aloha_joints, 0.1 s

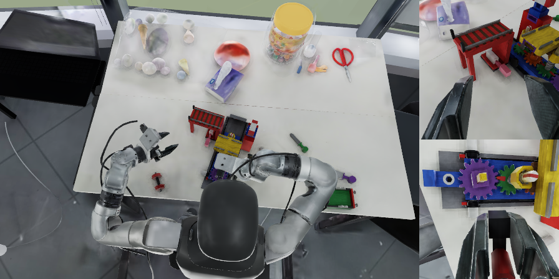R joints -100 -52 69 -28 112 74 -24, 229 -28 115, 25 30 -92, 96 -21 19, 17. L joints -6 61 21 -21 -49 39 -44, 296 178 159, 63 -68 -38, -73 -68 0, 45. Camera -41 37 993, 39 2 -92, 9 -100 2
[-0.098, 1.070, 0.370, -0.364, -0.858, 0.675, -0.765, 0.53, -1.737, -0.909, 1.201, -0.495, 1.959, 1.285, -0.427, 0.19]

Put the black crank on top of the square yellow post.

[-0.098, 1.070, 0.370, -0.364, -0.858, 0.675, -0.765, 0.54, -1.772, -0.779, 1.209, -0.344, 1.873, 1.345, -0.278, 0.00]
